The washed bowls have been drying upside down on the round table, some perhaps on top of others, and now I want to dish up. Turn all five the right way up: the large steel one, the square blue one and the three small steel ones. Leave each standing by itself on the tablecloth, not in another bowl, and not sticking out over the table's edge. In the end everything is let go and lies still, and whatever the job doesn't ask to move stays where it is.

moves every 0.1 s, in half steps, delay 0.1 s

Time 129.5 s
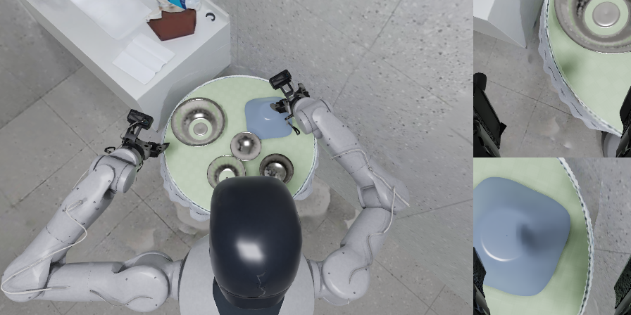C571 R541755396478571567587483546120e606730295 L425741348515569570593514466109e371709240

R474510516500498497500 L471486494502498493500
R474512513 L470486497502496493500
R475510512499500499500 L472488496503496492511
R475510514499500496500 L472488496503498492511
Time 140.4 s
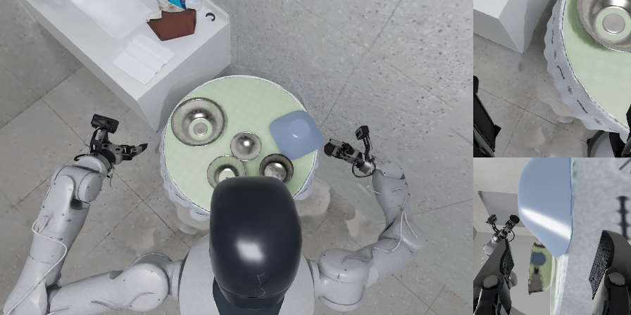C571 R585787362414498551502600507072e623748263 L409735344523562575596501470120e372713224

R464502511
R461500511
R474488505
R490476501
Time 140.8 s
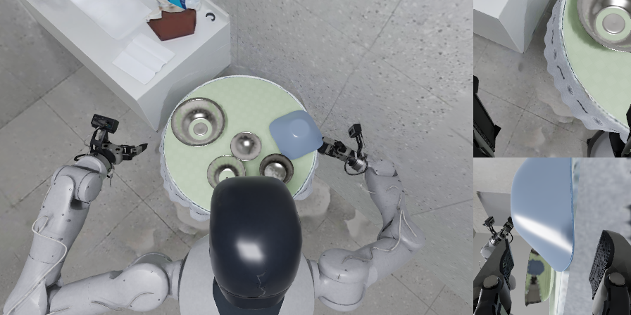C571 R578787364414498550502600507072e623748263 L409735344523562575596501470120e372713224

R501464501
R503458500
R499440501501502501486
R496426504500502503486
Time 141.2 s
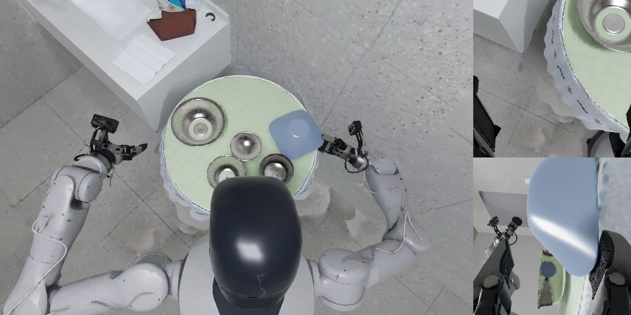C571 R577780364414498550501600506070e625745262 L409735344523562575596501470120e372713224

R484418509501502507477
R475418512501502510484
R467430511500500508480
R465440513501500507488
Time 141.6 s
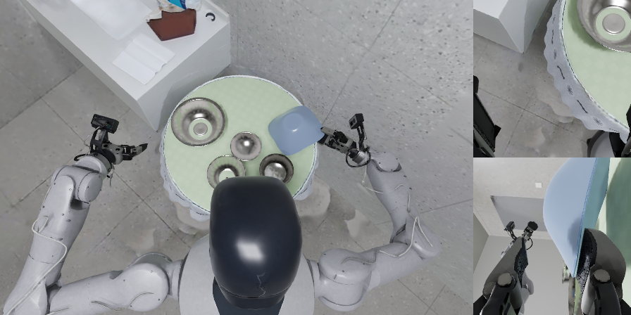C571 R573765366415494552496600505044e628740259 L409735344523562575596501470120e372713224

R473464512497500500475
R480484508493500493481
R485488508495502491472
R484488506495500494482
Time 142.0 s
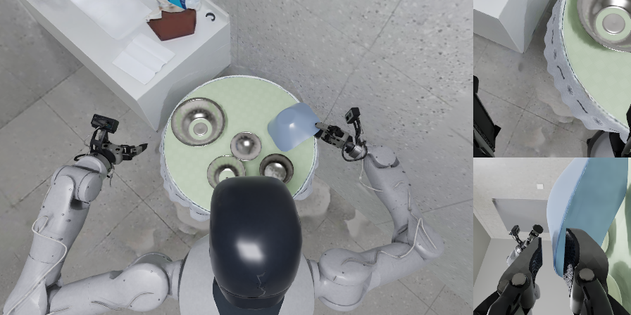C571 R567759368415496552497600502013e629738259 L409735344523562575596501470120e372713224

R489486502497500497493
R496484501500500497494
R494474503498500491494
R493462504495500486494
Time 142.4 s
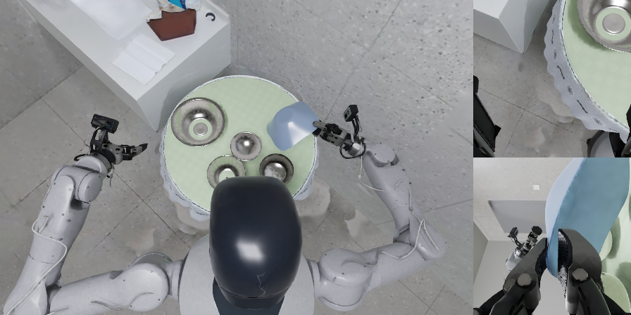C571 R565756369415500552500600499007e629736259 L409735344523562575596501470120e372713224

R487442506495500477494
R485436508494500470494
R491448505499500482494
R498472504
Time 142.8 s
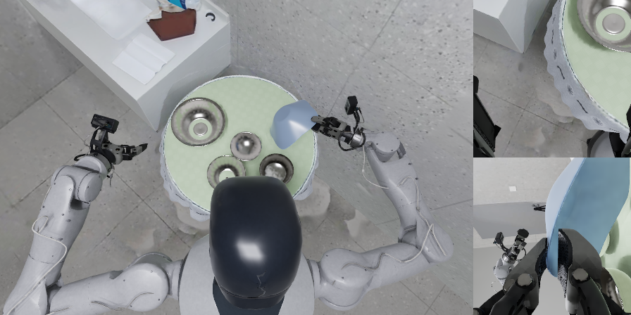C571 R562748370416517551516599493007e631731259 L409735344523562575596501470120e372713224

hold
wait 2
R497492500506496486494
R492484500515490472494
R486474499521486470494
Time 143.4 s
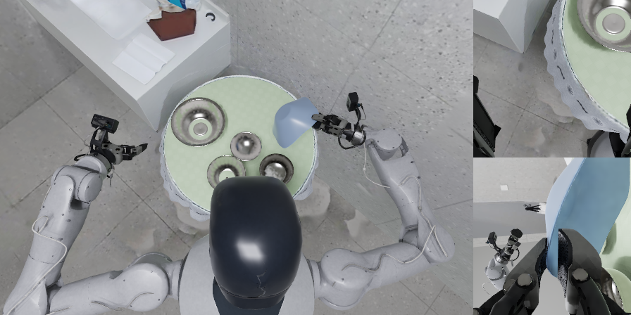C571 R563747370417521551521598495007e631730260 L409735344523562575596501470120e372713224

R483474502520486471494
R483476502520486471494
R480478502520486471494
R477482502520486471494
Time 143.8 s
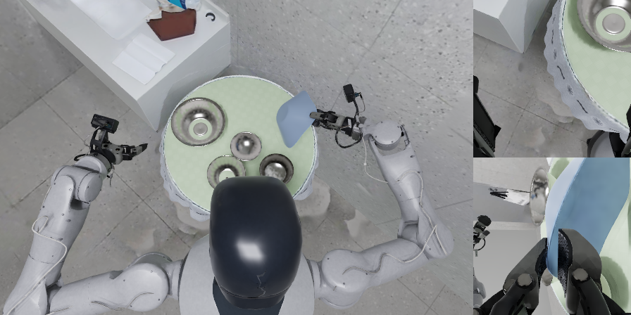C571 R560743370418535546545588513007e630729264 L409735344523562575596501470120e372713224

R476486500520486471494
R476488500520486471494
R473490500518486470494
R472494502518486470494
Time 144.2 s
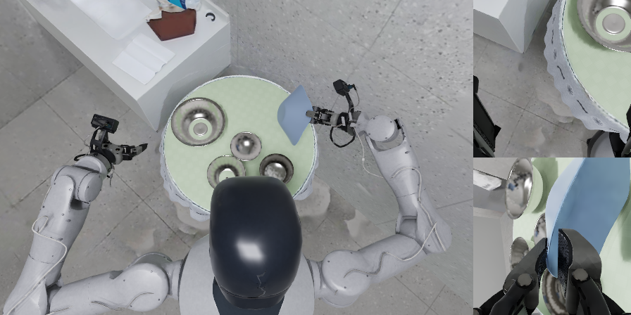C571 R556741371423546545561574529007e628727268 L409735344523562575596501470120e372713224

R470494500518484470494
R470500500518484470494
R470502500520486471494
R469508499518486470494
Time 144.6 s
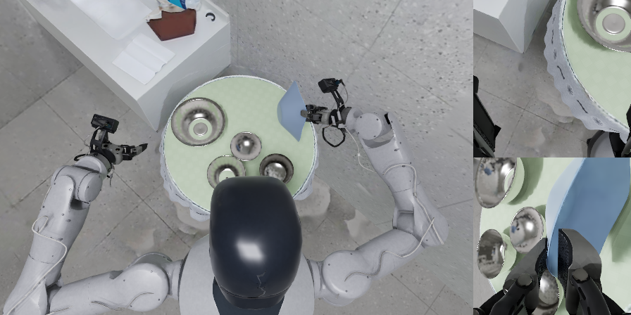C571 R552741372431557545572553544007e626726273 L409735344523562575596501470120e372713224

R469512499518484470494
R467514500517484471494
R467518500517486471494
R467522500518486470494
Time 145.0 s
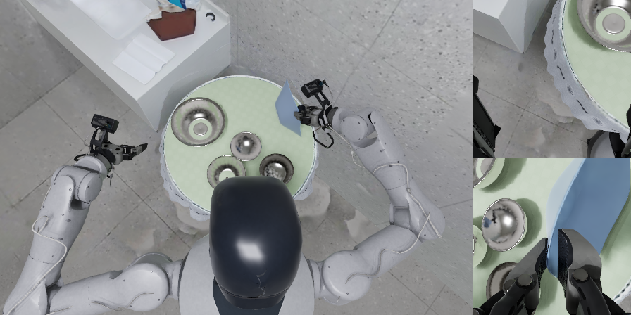C571 R547744372440565547577530556007e624724277 L409735344523562575596501470120e372713224

R469524499518484470494
R469524499517484468494
R469526499517486468494
R466526498518486470494e481508523
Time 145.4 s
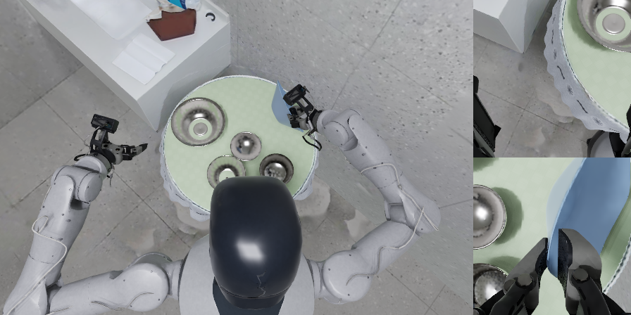C571 R542749373452571551575504566007e621724281 L409735344523562575596501470120e372713224

R468526497518486470494e481510523
R468526497517484471494
R468528497516484470494
R472528499517486468494
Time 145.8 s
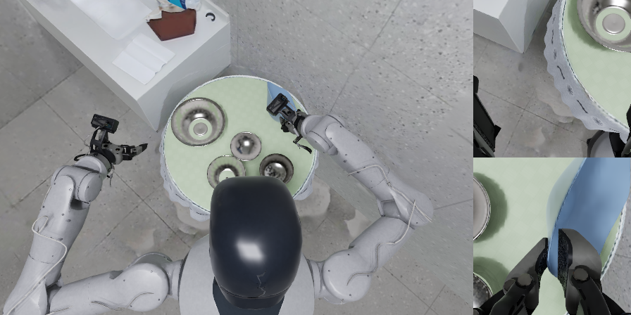C571 R537754373463574557567479571007e618725285 L409735344523562575596501470120e372713224

R470526497518486470494
R472528499517486468494
R472530499517486468494
R473528497516484470494
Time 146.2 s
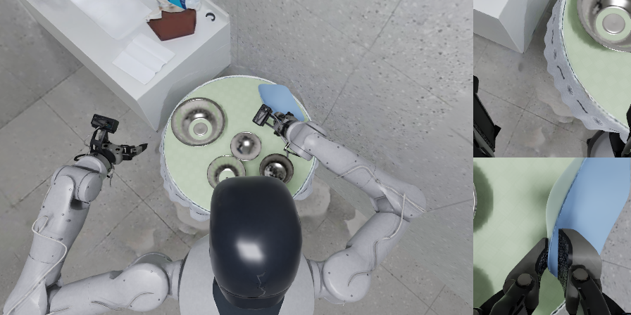C571 R532759374475573564553455572007e614725289 L409735344523562575596501470120e372713224

R476528498516484470494
R479528500518486470494
R479530498518486470494
R480532496517486468494
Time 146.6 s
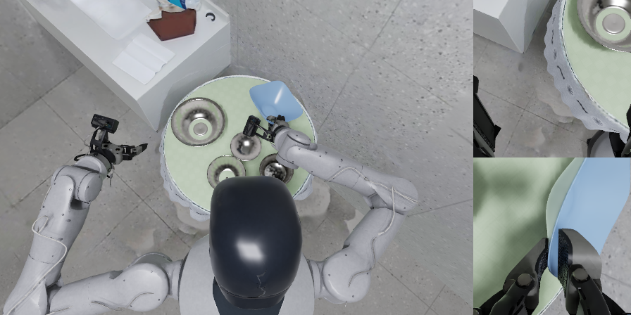C571 R528765374484568571533436569007e609725293 L409735344523562575596501470120e372713224

R480532496517486468494
R485534495511490476494
R490532495506492486494
R496526498505496490494
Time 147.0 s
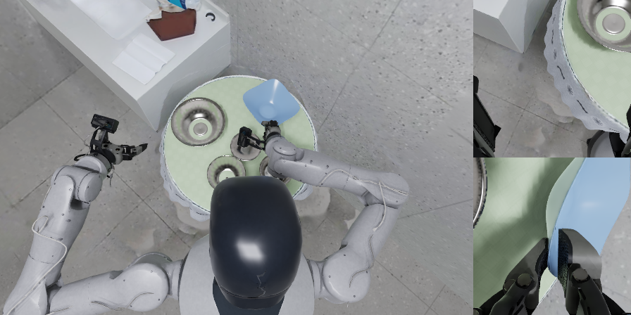C571 R525771374490563577515424564007e606726296 L409735344523562575596501470120e372713224

R497522500503496492494
R496520498503496492494
R497518500503498494494
R496518498503498494494
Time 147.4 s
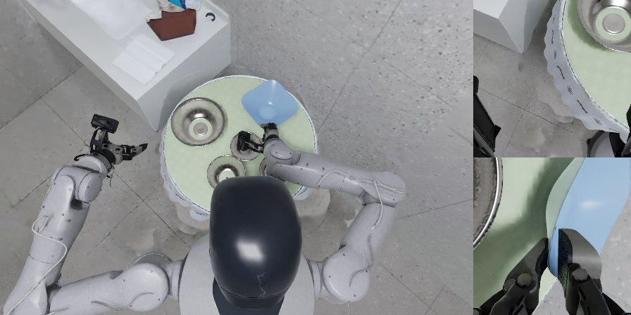C571 R525775374492561579509422562007e605727296 L409735344523562575596501470120e372713224

R497516500503498494494
R499514499
R499508499
R499506499
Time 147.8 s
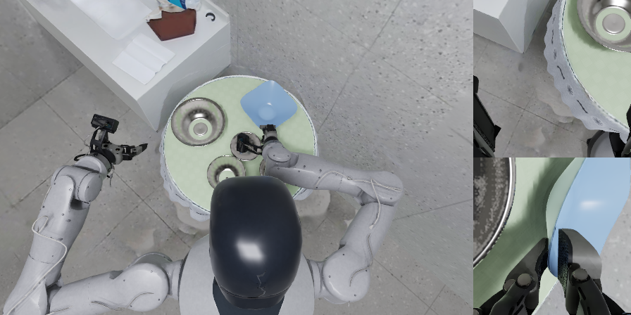C571 R525777374493560580507420560007e604728297 L409735344523562575596501470120e372713224

R500504497
R500504497
R500504497
R500504497
R500504497
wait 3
R500502500500500500515
R500502500500500500515
R501498501501500499512
R500496503
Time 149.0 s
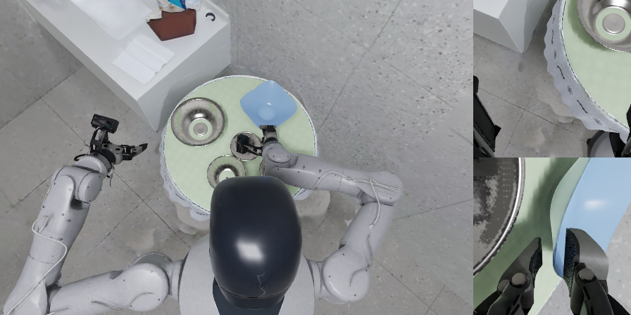C571 R525778374493560579506421561020e604728297 L409735344523562575596501470120e372713224

R500496503
R499496501
R500496503
R500496500500500500519
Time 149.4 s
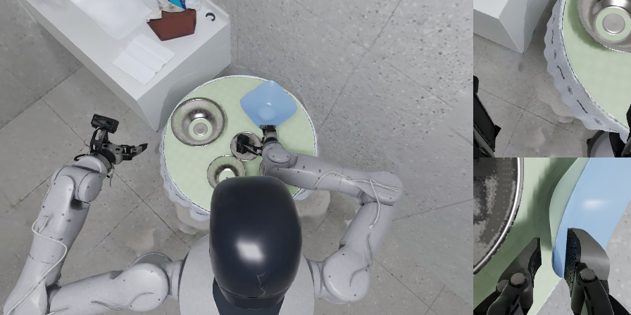C571 R525778374493560580506420560021e604728297 L409735344523562575596501470120e372713224

R499494496500500500519
R497478473500500500516
R495462453500500500507
R495428450501498501520
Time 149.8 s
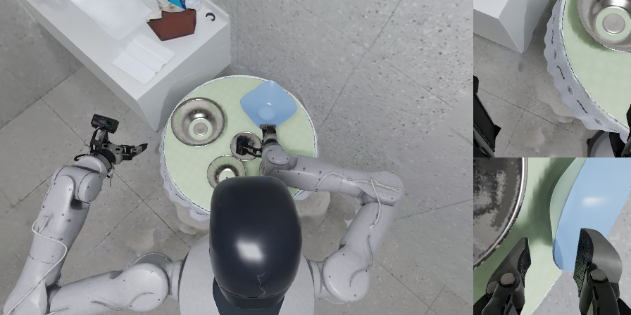C571 R524775370493560580505421560042e604727297 L409735344523562575596501470120e372713224

R495402456501498501517
R500404462501500501530
R502424463501500501522e510448496
R505438461501500501533e510444493
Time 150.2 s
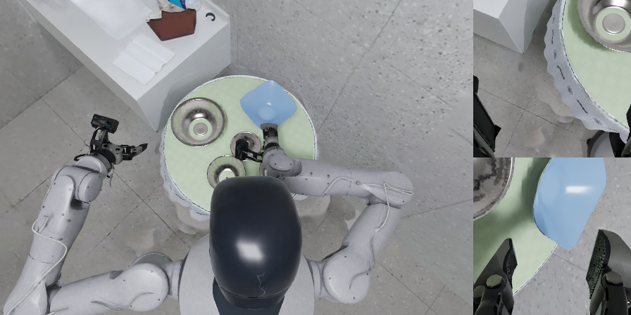C571 R524759361493561579506421561072e606720296 L409735344523562575596501470120e372713224

R507436464503500500523
R506438462501500499533
R504436463503500500522
R501460477503500500513e506456492
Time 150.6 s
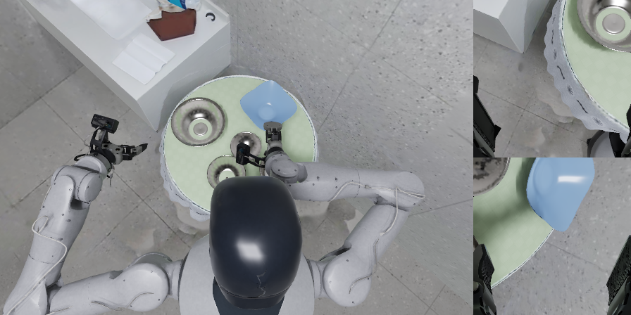C571 R525748353493561579506421561112e608712295 L409735344523562575596501470120e372713224

R502484493e505468493
R503498500
hold
hold
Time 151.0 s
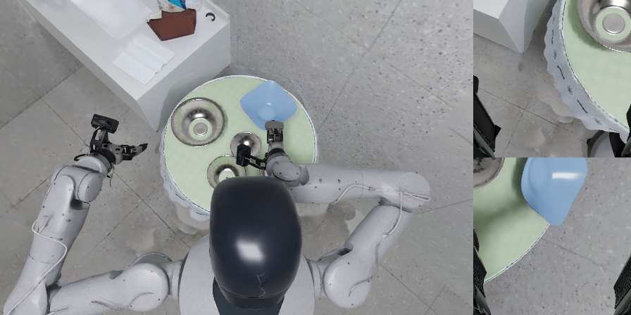C571 R525744351493560580506420560119e608707294 L409735344523562575596501470120e372713224

hold
hold
hold
hold
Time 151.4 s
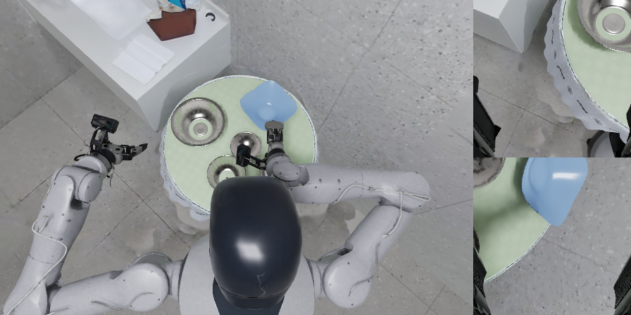C571 R525744351493560580506420560119e608707294 L409735344523562575596501470120e372713224

hold
hold
hold
hold
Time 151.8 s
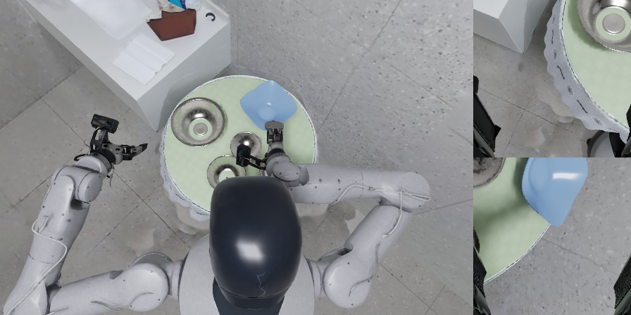C571 R525744351493560580506420560119e608707294 L409735344523562575596501470120e372713224

hold
hold
hold
hold
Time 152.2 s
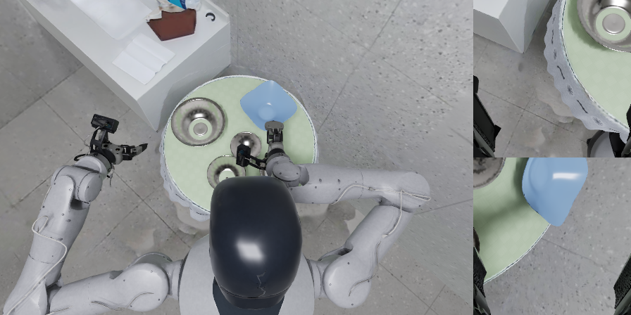C571 R525744351493560580506420560119e608707294 L409735344523562575596501470120e372713224

done
